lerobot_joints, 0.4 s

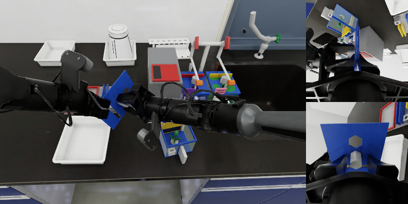R joints 37 98 -51 -53 -37 -65, 316 54 240, 41 87 -27, 10 -33 -94, 39. L joints -22 73 -54 -35 37 36, 294 104 263, 47 -58 -67, 65 74 -19, 4. Camera 2 -3 604, 66 -3 -75, -2 -100 3
{"right_j1.pos": 36.7, "right_j2.pos": 97.6, "right_j3.pos": -51.1, "right_j4.pos": -52.7, "right_j5.pos": -37.2, "right_j6.pos": -65.2, "right_grip.pos": 46, "left_j1.pos": -21.9, "left_j2.pos": 73.4, "left_j3.pos": -53.5, "left_j4.pos": -35.2, "left_j5.pos": 36.9, "left_j6.pos": 36.5, "left_grip.pos": 5}

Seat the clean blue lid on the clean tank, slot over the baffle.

{"right_j1.pos": 36.7, "right_j2.pos": 97.7, "right_j3.pos": -51.3, "right_j4.pos": -52.0, "right_j5.pos": -37.7, "right_j6.pos": -66.2, "right_grip.pos": 45, "left_j1.pos": -21.9, "left_j2.pos": 73.4, "left_j3.pos": -53.5, "left_j4.pos": -35.2, "left_j5.pos": 36.9, "left_j6.pos": 36.5, "left_grip.pos": 0}
